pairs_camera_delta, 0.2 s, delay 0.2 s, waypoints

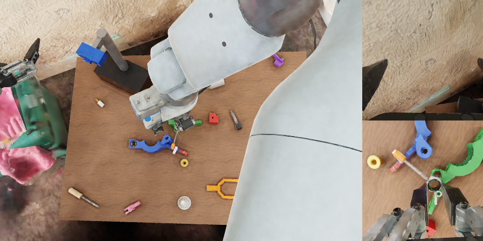R -3 12 844, 2 33 94, -45 -84 30, 19. L -333 -171 692, 20 -85 49, 98 15 -14, 101. Camera 967, -11 -26 -96

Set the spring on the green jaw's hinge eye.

R: position x=-6 y=-1 z=+4 rotation rx=-0.1 ry=-0.8 rz=-1.2 grip=-15 | L: position x=+0 y=+0 z=-1
